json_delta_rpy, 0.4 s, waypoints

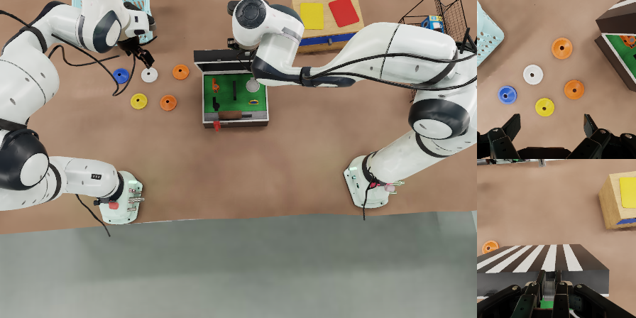R 414 -41 328, 34 -1 -94, -5 -100 -1, 17. L 426 351 276, 0 2 -100, -62 -78 -1, 89. Camera -156 16 1217, 20 0 -98, -6 -100 -1

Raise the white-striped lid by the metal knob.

{"right": {"position": {"x": 91.5, "y": -3.0, "z": 4.4}, "rotation": {"roll": -0.7, "pitch": 0.0, "yaw": 1.2}, "grip": 0.00}, "left": {"position": {"x": -51.3, "y": -33.3, "z": -47.2}, "rotation": {"roll": -1.1, "pitch": -0.6, "yaw": -10.7}}}
